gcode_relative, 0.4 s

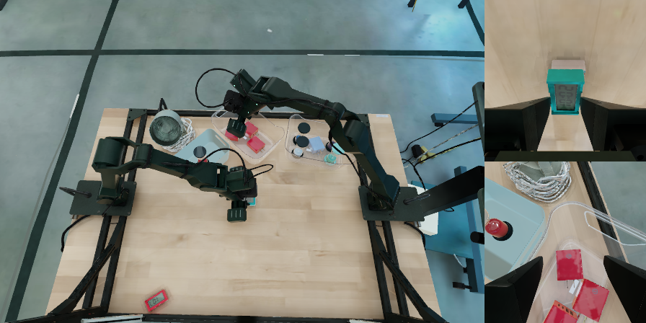R 272 59 129, 13 52 -85, 97 -25 0, 63. L -1 3 36, -1 -50 -87, 100 0 -1, 33. Camera -264 23 935, 41 0 -91, 2 -100 1

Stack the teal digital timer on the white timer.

T1 G91 G1 X0.0 Y0.0 Z0.0 A0.0 B0.0 C0.0 S63.6
T2 G91 G1 X-0.5 Y0.2 Z0.0 A-0.1 B-0.1 C-0.1 S77.1
